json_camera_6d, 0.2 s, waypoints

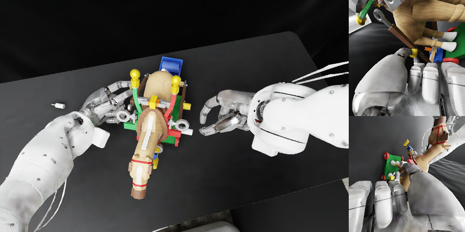R 71 25 559, -57 57 59, -16 63 -76, 23, tips -39 -85 193, -36 -113 193, -18 -80 94, 2 -81 88, 23 -81 82. L -120 -77 649, 96 -28 -7, -7 -46 89, 15, tips -37 88 191, -38 112 193, -17 77 97, 3 78 91, 24 78 85. Camera 727, 0 -34 -94
{"right": {"position": [0.071, 0.025, 0.559], "rotation": [0.805, 0.527, 0.271, -0.160, 0.634, -0.757], "gripper": 0.023, "thumb": [-0.039, -0.085, 0.193], "index": [-0.036, -0.113, 0.193], "middle": [-0.018, -0.080, 0.094], "ring": [0.002, -0.081, 0.088], "little": [0.023, -0.081, 0.082]}, "left": {"position": [-0.120, -0.077, 0.649], "rotation": [0.286, 0.844, 0.454, -0.068, -0.455, 0.888], "gripper": 0.015, "thumb": [-0.037, 0.088, 0.191], "index": [-0.038, 0.112, 0.193], "middle": [-0.017, 0.077, 0.097], "ring": [0.003, 0.078, 0.091], "little": [0.024, 0.078, 0.085]}}

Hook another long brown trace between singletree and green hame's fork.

{"right": {"position": [0.071, 0.025, 0.559], "rotation": [0.806, 0.527, 0.270, -0.161, 0.633, -0.757], "gripper": 0.025, "thumb": [-0.039, -0.085, 0.193], "index": [-0.036, -0.113, 0.193], "middle": [-0.018, -0.080, 0.094], "ring": [0.002, -0.081, 0.088], "little": [0.023, -0.081, 0.082]}, "left": {"position": [-0.120, -0.073, 0.651], "rotation": [0.289, 0.834, 0.470, -0.065, -0.473, 0.879], "gripper": 0.000, "thumb": [-0.037, 0.087, 0.192], "index": [-0.038, 0.112, 0.193], "middle": [-0.017, 0.077, 0.097], "ring": [0.003, 0.078, 0.091], "little": [0.024, 0.078, 0.085]}}
